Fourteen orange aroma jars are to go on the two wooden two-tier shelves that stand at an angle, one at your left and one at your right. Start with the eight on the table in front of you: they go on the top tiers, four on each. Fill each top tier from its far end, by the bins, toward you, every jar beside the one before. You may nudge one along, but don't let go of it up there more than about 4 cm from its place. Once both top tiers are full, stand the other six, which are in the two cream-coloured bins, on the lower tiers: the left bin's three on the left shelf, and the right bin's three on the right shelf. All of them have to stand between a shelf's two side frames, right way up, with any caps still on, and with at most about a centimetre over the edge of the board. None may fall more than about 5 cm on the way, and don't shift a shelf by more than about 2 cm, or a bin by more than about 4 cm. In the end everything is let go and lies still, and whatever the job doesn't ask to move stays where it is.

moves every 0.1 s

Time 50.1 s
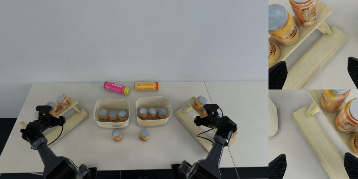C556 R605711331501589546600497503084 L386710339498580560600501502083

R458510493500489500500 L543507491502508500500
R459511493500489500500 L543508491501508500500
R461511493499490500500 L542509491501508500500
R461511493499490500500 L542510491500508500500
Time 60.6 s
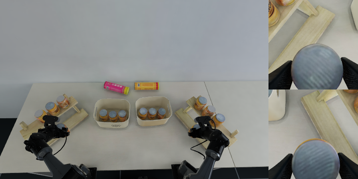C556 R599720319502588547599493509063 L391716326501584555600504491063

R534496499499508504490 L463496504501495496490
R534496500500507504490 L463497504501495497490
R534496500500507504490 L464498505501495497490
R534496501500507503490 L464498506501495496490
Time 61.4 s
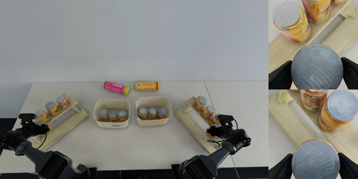C556 R626716318511589544599494488063 L362713328493583555600504505063

R535500503500507504490 L463502511500494496490
R536501504500507504490 L462504511500495496490
R537502504500507504490 L463505511499496497490
R534506506500506504490 L467506513498497497490
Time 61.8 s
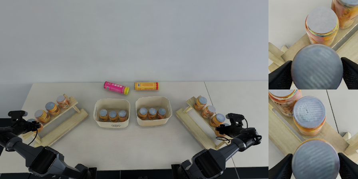C556 R639715319513589543598495481063 L348712332490583555599504511063

R529509507500506503490 L473507513498498497490
R524510507500505503490 L480507512498499497490
R517512508500503503490 L487510511499500497490
R512513508500502503490 L493512511499501496490
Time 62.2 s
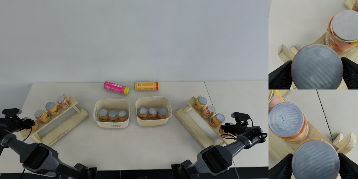C556 R647718320515590542597495476063 L339714335489584553599505513063

R507513507 L497512511499501496490
R505512507 L499511510499501497490
R502508506 L501509507499501497490
R500509507 L503509507
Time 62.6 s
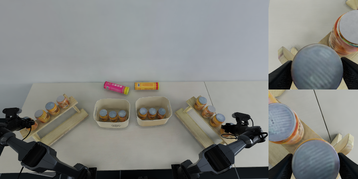C556 R649720321515590541597495475063 L337717337490585553599503513063

R499510507 L503510507
R499512507 L504511508
R498513508 L503512508
R496512507500500503490 L503511506
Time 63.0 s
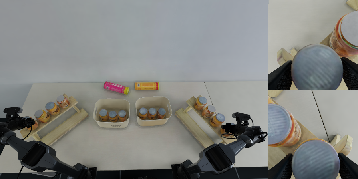C556 R650722322516590541596495474063 L337718338490585552599504512063

R495510506500500503490 L504509504499500497490
R495508505500499503490 L505508504499500497490
R495507504500499503490 L505507504
R495507504500499503490 L505506504
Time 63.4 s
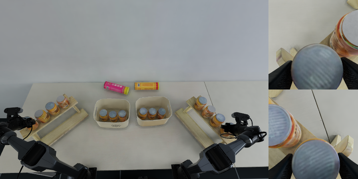C556 R650722322516590541596495474063 L337719338491585552599503513063

R495507504500499503490 L505506503
R496506503 L504505503
R497503502 L503504502
R498501502 L502503501
